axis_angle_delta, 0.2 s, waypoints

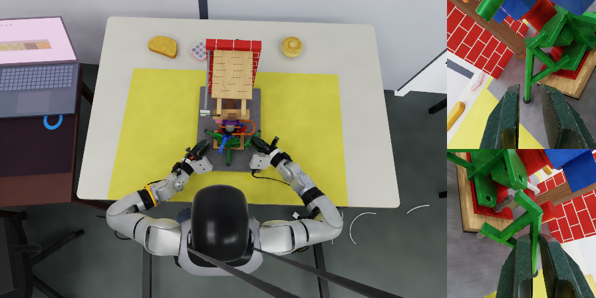R 322 -112 72, 71 64 -29, 53 -23 82, 7. L 308 48 69, 81 -55 -19, -50 -48 -72, 17. Camera -5 0 1024, 30 -1 -96, 0 -100 1

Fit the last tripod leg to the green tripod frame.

right position: 1.0 0.2 0.6; rotation: 0.68 0.06 -0.73 6.9; gripper: 0.0
left position: 0.0 0.0 0.0; gripper: 1.7
